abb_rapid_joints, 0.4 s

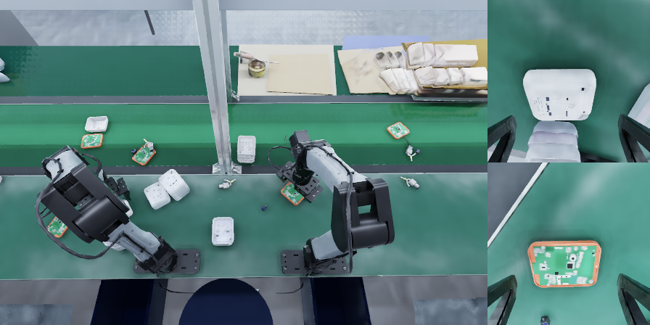R joints 9 88 52 -55 0 54, 235 -190 44, -3 0 -100, -70 -71 2, 98. L joints 48 99 65 -67 -2 11, 166 420 56, -15 -11 -98, 59 -81 1, 98. Camera -103 -5 866, 47 0 -88, 1 -100 1
T_ROB_R: MoveAbsJ [9.5,88.4,52.0,-55.3,-0.2,54.3], vmax, fine, tool0;
T_ROB_R: g_MoveTo 98.2;
T_ROB_L: MoveAbsJ [47.8,98.5,65.0,-67.1,-1.7,11.4], vmax, fine, tool0;
T_ROB_L: g_MoveTo 98.2;

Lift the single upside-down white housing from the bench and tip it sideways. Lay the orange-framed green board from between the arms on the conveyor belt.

T_ROB_R: MoveAbsJ [9.7,88.9,51.0,-53.6,-0.3,54.6], vmax, fine, tool0;
T_ROB_L: MoveAbsJ [48.3,98.9,64.3,-66.0,-1.8,12.1], vmax, fine, tool0;
